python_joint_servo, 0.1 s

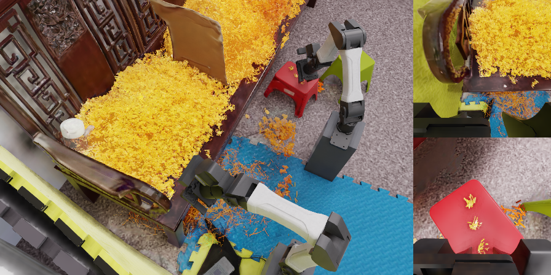R joints -51 134 55 18 0 0, 243 -612 183, 30 -38 -87, -78 -63 0, 41. L joints -6 81 72 -40 -4 -3, 353 279 526, 65 -1 -76, -2 -100 0, 69. Camera 149 631 1592, 23 -45 -86, -89 -46 0
right.servo_j([-0.894, 2.343, 0.955, 0.319, 0.001, 0.000])
right.gripper.move(0.041)
left.servo_j([-0.111, 1.407, 1.250, -0.703, -0.061, -0.060])
left.gripper.move(0.069)

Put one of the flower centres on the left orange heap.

right.servo_j([-0.895, 2.317, 0.952, 0.298, 0.000, -0.001])
right.gripper.move(0.040)
left.servo_j([-0.184, 1.550, 1.338, -0.712, -0.106, -0.130])
left.gripper.move(0.066)
